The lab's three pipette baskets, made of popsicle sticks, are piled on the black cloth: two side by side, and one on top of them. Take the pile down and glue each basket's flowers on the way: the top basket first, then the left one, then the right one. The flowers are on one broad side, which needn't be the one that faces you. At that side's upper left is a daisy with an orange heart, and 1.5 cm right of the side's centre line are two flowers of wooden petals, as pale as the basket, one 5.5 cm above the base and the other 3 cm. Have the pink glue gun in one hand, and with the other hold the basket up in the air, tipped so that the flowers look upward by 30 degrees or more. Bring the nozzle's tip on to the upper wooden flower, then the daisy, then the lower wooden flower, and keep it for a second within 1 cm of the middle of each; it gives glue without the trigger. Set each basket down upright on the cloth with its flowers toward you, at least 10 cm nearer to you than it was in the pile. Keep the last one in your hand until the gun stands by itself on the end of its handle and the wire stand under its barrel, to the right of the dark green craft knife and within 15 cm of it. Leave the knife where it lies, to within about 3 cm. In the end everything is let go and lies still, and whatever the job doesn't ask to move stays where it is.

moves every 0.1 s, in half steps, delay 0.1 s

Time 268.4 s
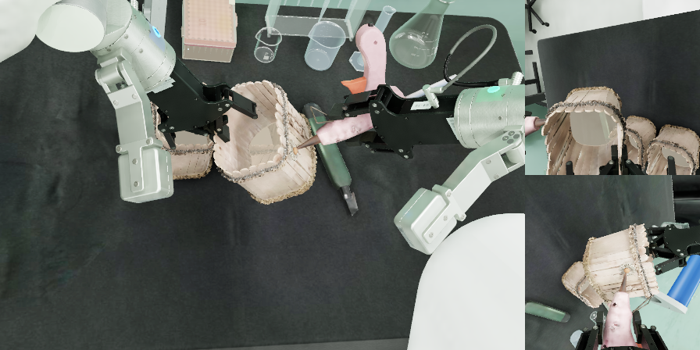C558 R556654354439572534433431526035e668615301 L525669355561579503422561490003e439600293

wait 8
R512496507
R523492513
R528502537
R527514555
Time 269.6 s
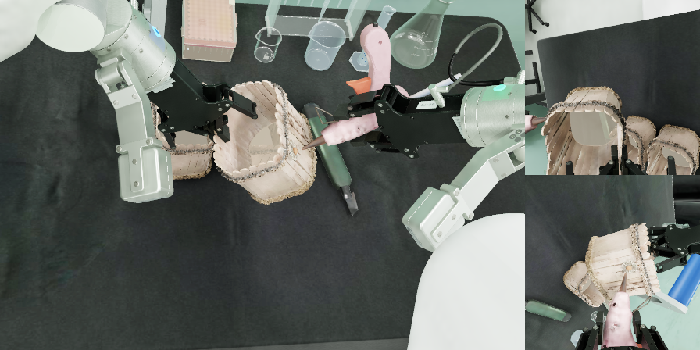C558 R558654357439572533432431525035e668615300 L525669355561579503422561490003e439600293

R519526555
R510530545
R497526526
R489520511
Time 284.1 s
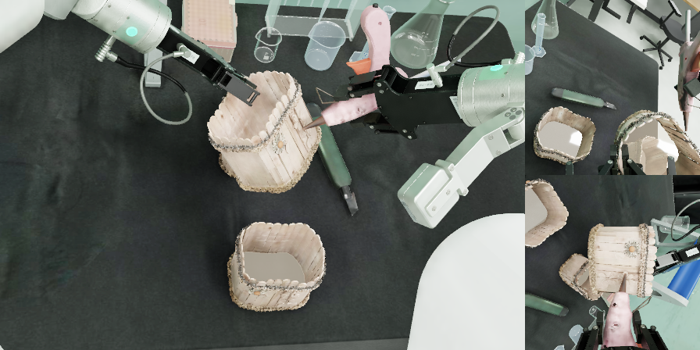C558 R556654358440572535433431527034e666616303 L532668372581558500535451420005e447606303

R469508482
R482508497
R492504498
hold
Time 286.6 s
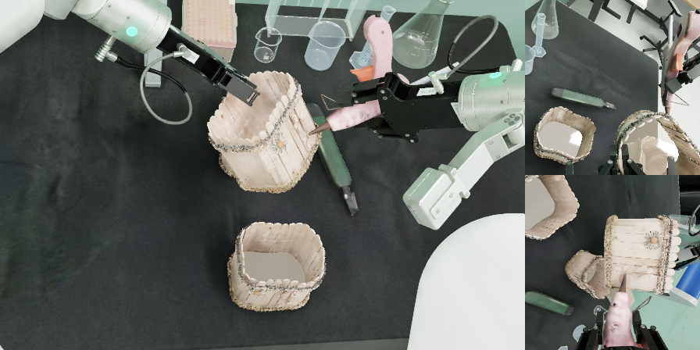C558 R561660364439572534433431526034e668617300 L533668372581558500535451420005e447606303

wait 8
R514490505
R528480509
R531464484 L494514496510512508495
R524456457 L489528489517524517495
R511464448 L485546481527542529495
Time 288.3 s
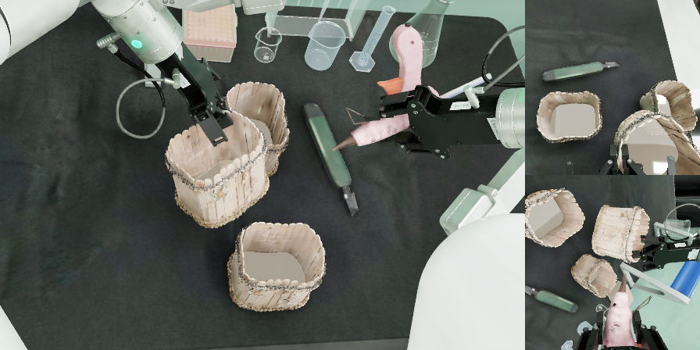C558 R565653355439572533433431526034e673615293 L526683366553584489500487401005e454601308

L483586475528548533495
L489584481515528519495
L501572488502510506495
L498556496
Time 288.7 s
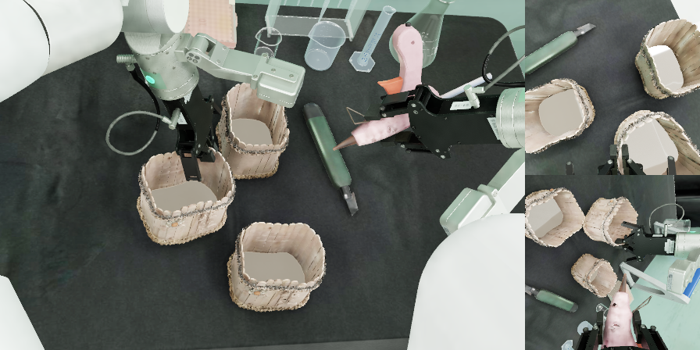C558 R565653355439572534433431526034e673615293 L524698364539592491480499402005e458601310

L498542498e502532504
L498522500e498520500
L500508498
hold
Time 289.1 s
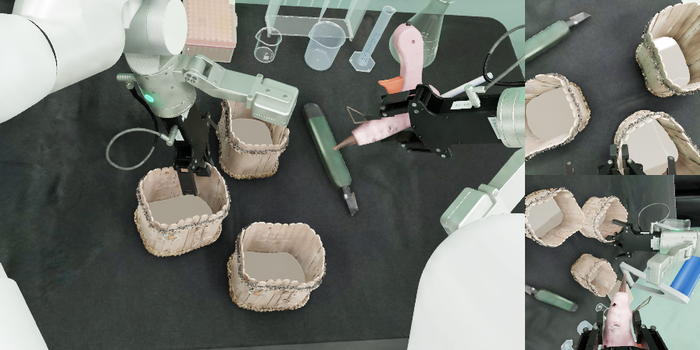C558 R566652355439572534433431526034e673615293 L524703363538592490479498402005e459605311

hold
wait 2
L498502502500500500520
L500502502500500500520
L500502500500500500516
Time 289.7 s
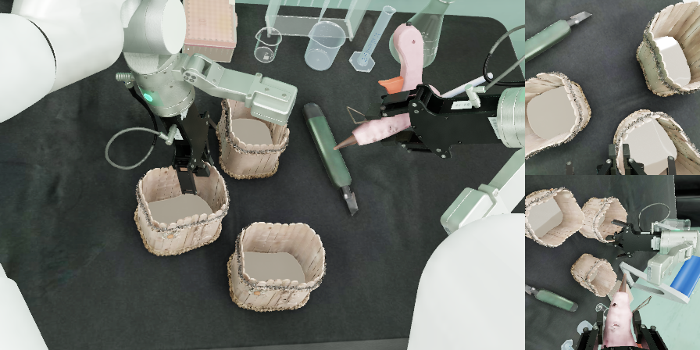C558 R566652355439572534433431526034e673615292 L523703364538592490480498402021e459605311

hold
hold
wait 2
L498482500
L494464500
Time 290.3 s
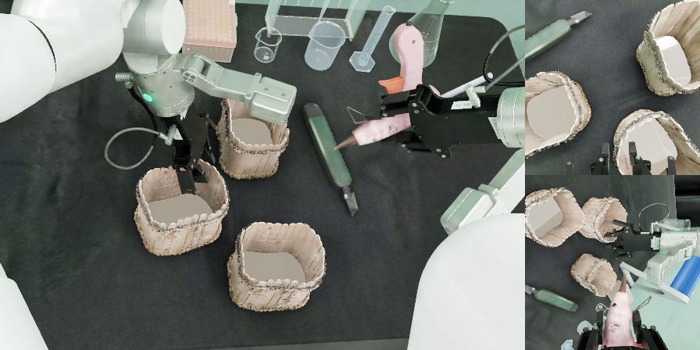C558 R566652355439572534433431526034e673615292 L523703363538592490479498402024e458604311

L500436510502492500500
L505420516502486498500
L550442533504462496500
L588474548504440496500
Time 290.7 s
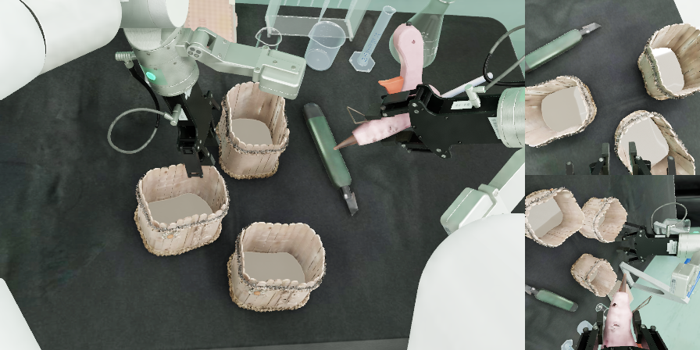C558 R566652355439572534433431526034e673615292 L526690368540592498496499400024e458601310

L590494533502450496500
L573498522502462496500e519536515
L537500512500480498500e508526506
L518500499
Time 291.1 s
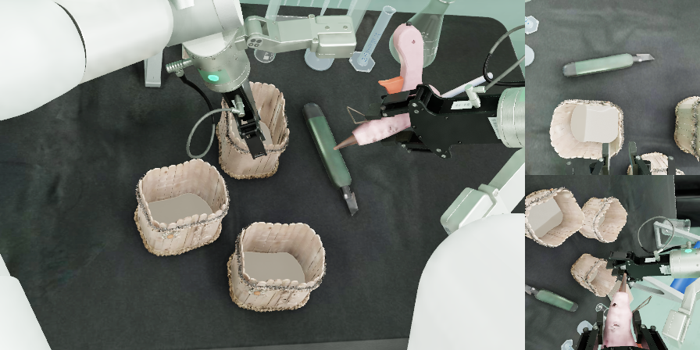C558 R566652355439572534433431526034e673615292 L540690373541591511524500403024e460604312

hold
hold
hold
L500512500
L502524500
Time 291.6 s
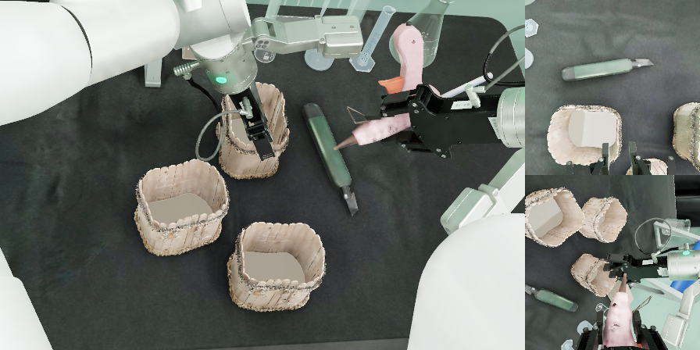C558 R566652355439572534433431526034e673615292 L541690373541591510524500403024e461606312

L506540500500502500500
L508550500
L508552498
L508550498
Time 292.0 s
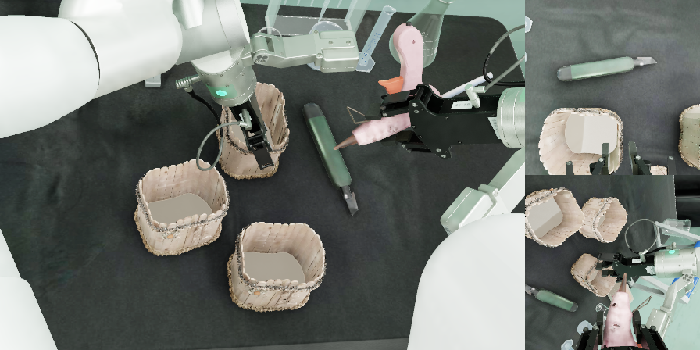C558 R566652355439572534433431526034e673615292 L542699373541591510524500403024e463609313

L508538500
L506530500
L502516502
L498508500
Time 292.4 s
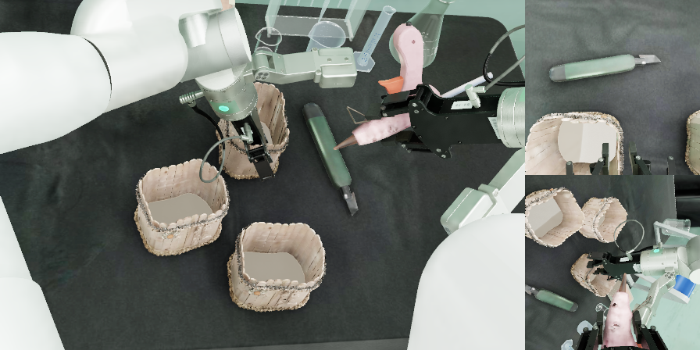C558 R566652355439572534433431526034e673615292 L544704373541591510524500403024e465613314

hold
hold
L500502500500502500476
L500502500500502500476
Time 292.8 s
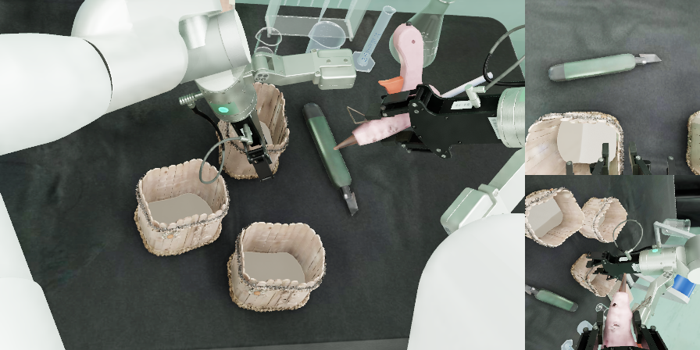C558 R566652355439572534433431526034e673615292 L543704373541591510523500403014e465613314

L498500500500500500486
hold
hold
hold
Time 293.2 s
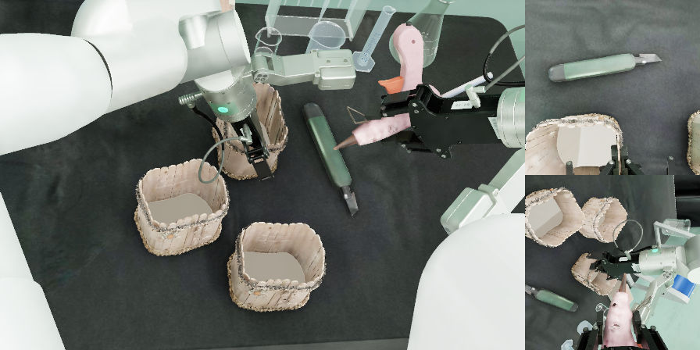C558 R566652355439572534433431526034e673615293 L543704373541591510523500403003e464612314

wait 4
R500498504 L498472496
R498498510 L496444494500502498497
R495496518 L493404480503510484497
R493494522 L488380463503516470497
R491492528 L477374449504520460497
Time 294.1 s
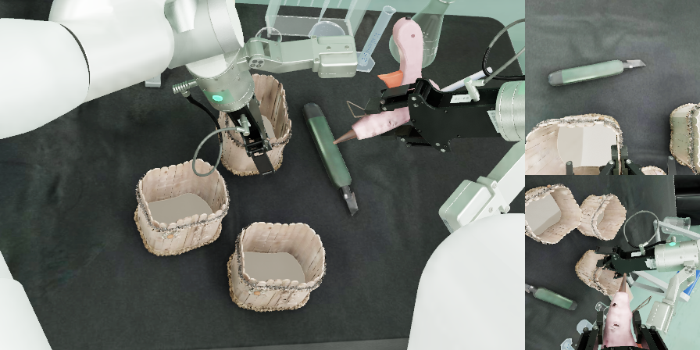C558 R565652358439572534433431526034e672615295 L541689368550586506516497401003e456607308

R488492531 L473378441504522456497
R489494527 L466394426503528448497
R491494526 L462406416503532440497e424538414
R493494520 L462442426501526448497e445546431
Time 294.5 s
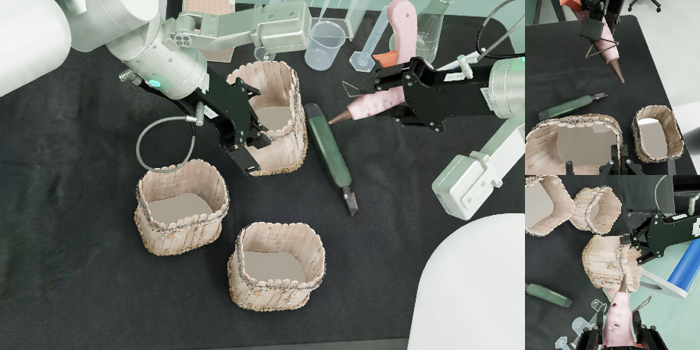C558 R564651363439572534433431526034e669615298 L536667352578562493494497400003e441606295

R495496516 L469464438500520456497
R496498508 L486484467501510476497
R498500504 L492496496500502494497
L500496504
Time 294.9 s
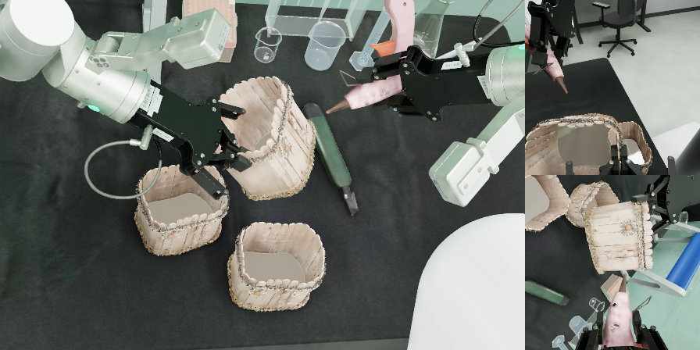C558 R563650365439572534433431526034e668615300 L532663344587546485484498401003e435612287

L502496504
L502496504
L502496504
L502496502
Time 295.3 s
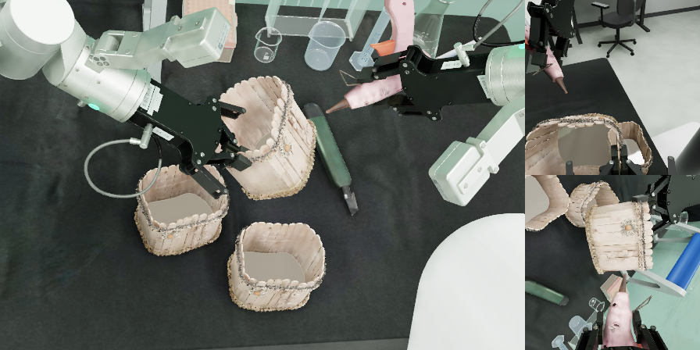C558 R563650365439572534433431526034e668615300 L532663344587546485484499401003e435612287

hold
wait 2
R484510499502502500490
R468522498504504500490
R462528494
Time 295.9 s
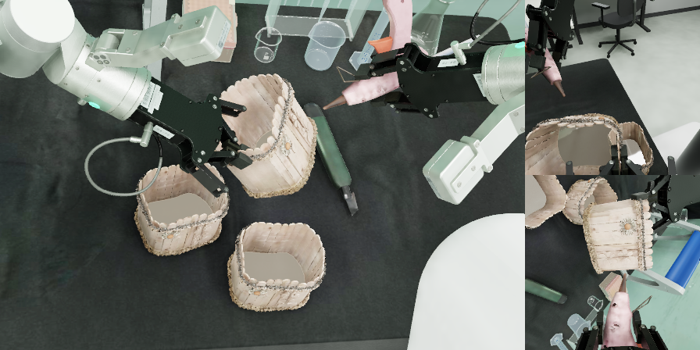C558 R560651366440571537433430526034e667615302 L532662344587546485484499401003e435612287

R468524494
R482514497
R494506500
hold
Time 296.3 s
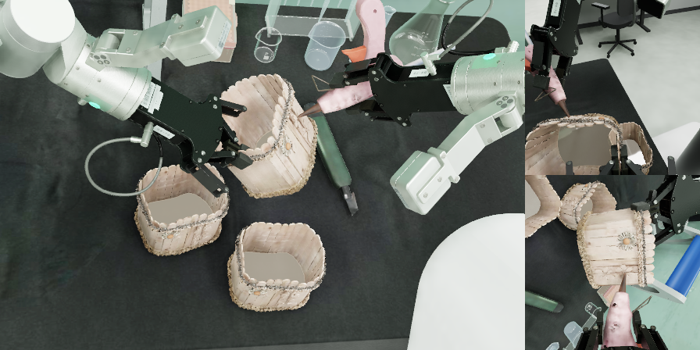C558 R556654365440571536433430525034e665616304 L532662344587546485484499401003e435612287

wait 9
R507492484
R513482471
R504482452
R489488441
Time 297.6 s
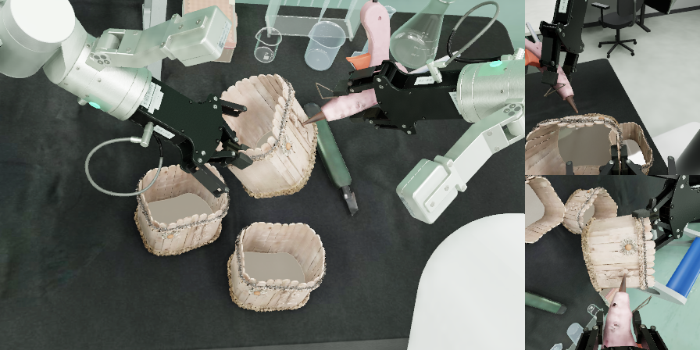C558 R557652361440571536433430526034e666616303 L532662344587546485484499401003e435612287

R478502455
R477510479
R486508493
R494504494
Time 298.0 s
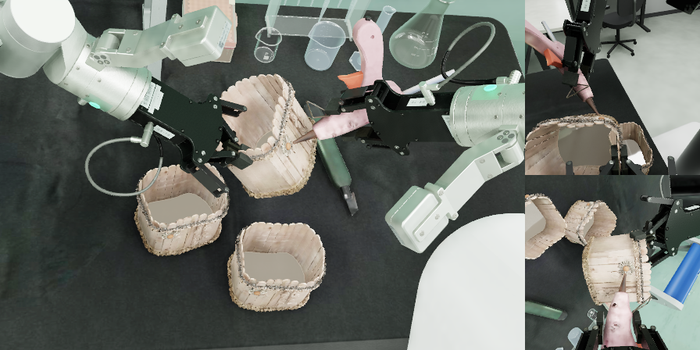C558 R554654355440571536433430526034e667616302 L532662344587546485484499401003e435612287

hold
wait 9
R512496503500502500490
R526490505
R535502526
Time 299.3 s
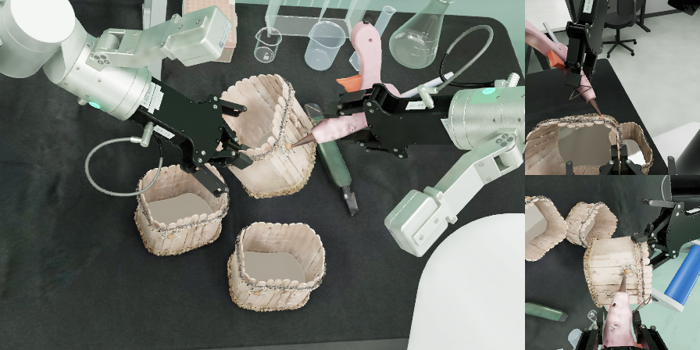C558 R556653355440571536433430526034e667616301 L532662344587546485484499401003e435612287

R538516544
R532528550
R524532543
R507528528
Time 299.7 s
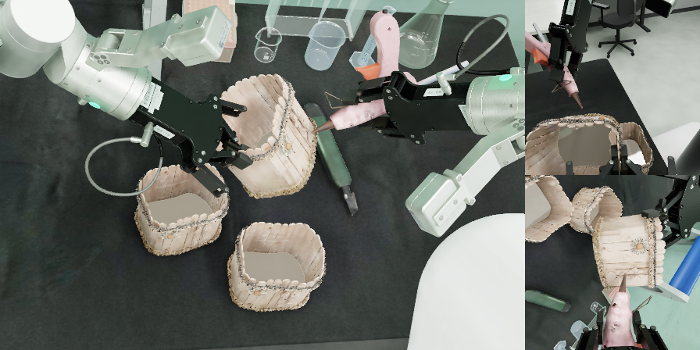C558 R561657363440571537433430525034e669617299 L532662344587546485484499401003e435612287

R493522516
R490512503
R496504502
hold
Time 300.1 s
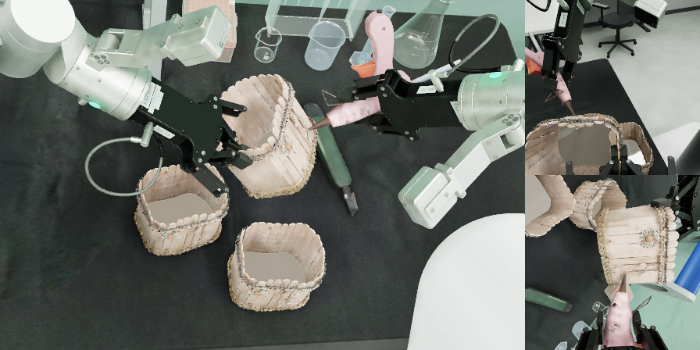C558 R561659365440571537433430526034e668617300 L532662344587546485484499401003e435612287

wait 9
R518488509502500498490
R537476516
R562486539511494479490
R575502556520486459490
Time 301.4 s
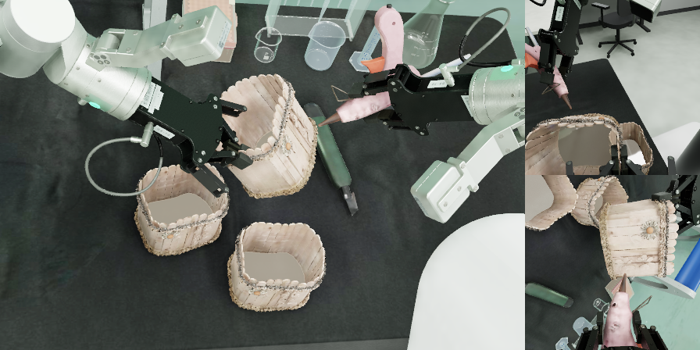C558 R567658368444574537428434522034e668616300 L532662344587546485484499401003e435612287

R563524557527482447490 L480506495508506504497
R549540553529480441490 L461512488515512511497
R540550546529476437490 L431518479523520519497
R542550548529476437490 L413522470529526523497
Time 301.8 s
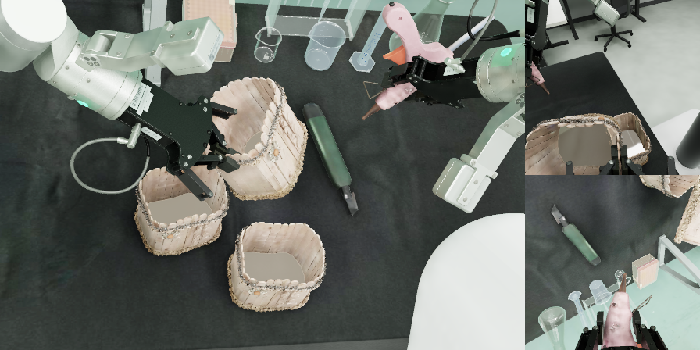C558 R579665380471583548406467500034e664615305 L525665341582555483475508404003e433610284

R542552546527478437490 L401522469531528526497
R542552546527478437490 L400524465531530526497
R540552546527476437490 L400526463529534527497
R544554546527478437490 L402530461527538529497e486472465
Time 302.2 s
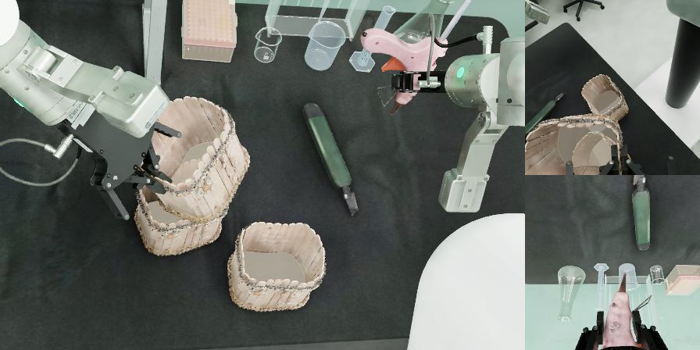C558 R589674391499577563403514482034e658616312 L504670334565573480450521416003e430606278

R544558544527478437490 L406532459521542529497e493470478
R544558542527478437490 L404534455516546533497
R546558542525478437490 L414542454504550536497
R546558544525478435490 L426546450494552538497
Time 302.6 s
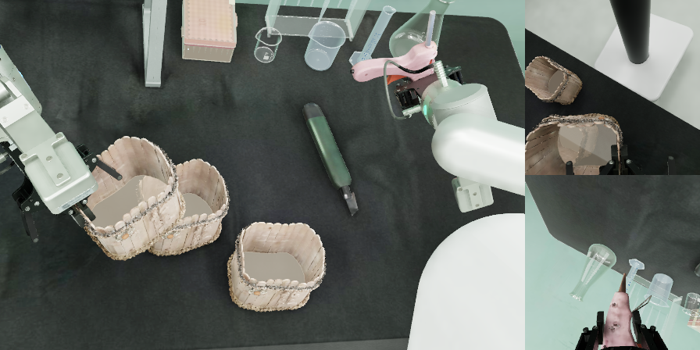C558 R598684401519557580423559476034e651620317 L486678326539588472422515440003e430601276

R542566540523482441490 L444560463492540532497
R536576534521484447490 L461570476493526522497
R525578521514488467490 L483566483496512510497e518500533
R516580509507494482490 L496556492e515502525
